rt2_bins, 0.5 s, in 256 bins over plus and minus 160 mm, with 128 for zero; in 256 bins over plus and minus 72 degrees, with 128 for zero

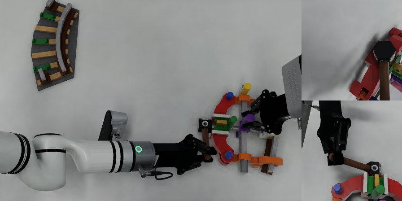R 328 -194 100, 0 52 -85, 100 1 0, 18. L 259 -107 78, 10 -90 -43, 59 -30 75, 14. Camera 110 14 790, 35 0 -93, 0 -100 0

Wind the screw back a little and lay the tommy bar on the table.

0 127 128 127 128 128 128 255 143 128 142 116 159 143 255
